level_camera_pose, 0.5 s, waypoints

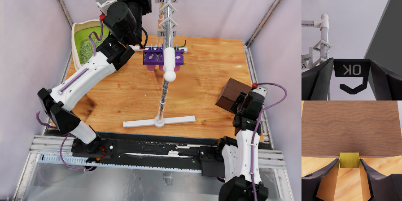R 446 801 387, 43 54 72, 86 0 -51, 34. L -14 338 585, 0 -29 96, -17 -94 -28, 68. Camera 921, 1 89 46, 100 -1 0
R611700347543554572586500449034 L496585396500471596483406472068

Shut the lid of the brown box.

R610704346542557571586500449030 L496585396501472596483405472052
